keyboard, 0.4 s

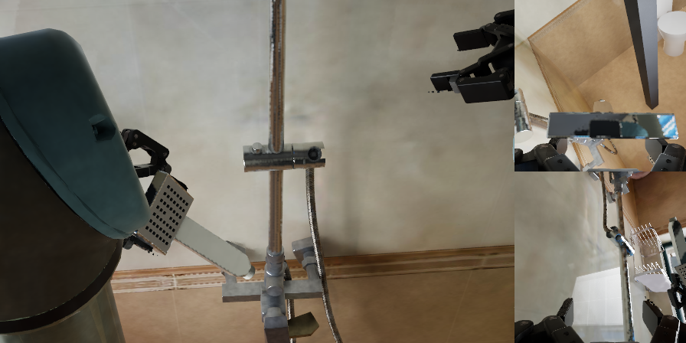R 226 651 719, -72 56 42, -49 2 -87, 75. L -118 821 616, 64 77 1, -42 36 -83, 82. Camera 1167, 0 76 64, 100 0 0

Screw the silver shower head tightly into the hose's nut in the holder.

R> d19 r12 w10 k2 e1 l2 L> x40
